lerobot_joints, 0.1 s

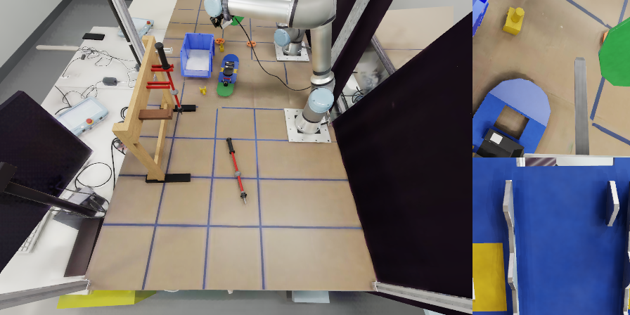R joints 46 -73 100 -5 -60 120, 348 -337 399, -20 92 32, 69 -10 71, 69. L joints -112 -115 -69 -90 55 43, 502 -133 310, -27 -51 -82, -83 -31 47, 72. Camera 453 1085 914, -2 -47 -88, -100 -1 3
{"right_j1.pos": 45.6, "right_j2.pos": -73.1, "right_j3.pos": 100.0, "right_j4.pos": -4.9, "right_j5.pos": -59.8, "right_j6.pos": 119.6, "right_grip.pos": 79, "left_j1.pos": -112.4, "left_j2.pos": -114.7, "left_j3.pos": -69.5, "left_j4.pos": -90.3, "left_j5.pos": 55.2, "left_j6.pos": 43.4, "left_grip.pos": 82}

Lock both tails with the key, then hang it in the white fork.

{"right_j1.pos": 45.6, "right_j2.pos": -73.1, "right_j3.pos": 100.0, "right_j4.pos": -4.9, "right_j5.pos": -59.8, "right_j6.pos": 119.6, "right_grip.pos": 34, "left_j1.pos": -117.1, "left_j2.pos": -108.3, "left_j3.pos": -68.7, "left_j4.pos": -100.4, "left_j5.pos": 54.9, "left_j6.pos": 29.6, "left_grip.pos": 36}
